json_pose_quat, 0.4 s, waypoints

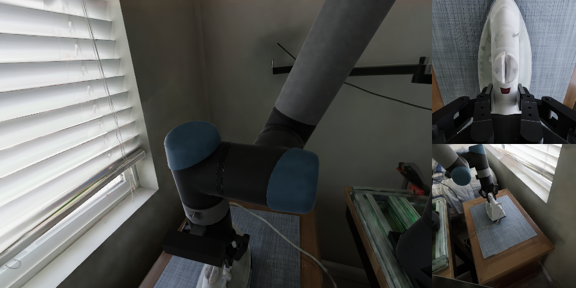R 393 51 120, 0 -20 -98, 100 0 0, 31. Camera 269 344 500, 33 -87 -37, -94 -32 -8
{"arm": {"position": [0.393, 0.051, 0.120], "rotation": [0.073, 0.704, 0.704, -0.070], "gripper": 0.031}}

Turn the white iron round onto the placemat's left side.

{"arm": {"position": [0.390, 0.063, 0.150], "rotation": [0.073, 0.704, 0.703, -0.069], "gripper": 0.051}}
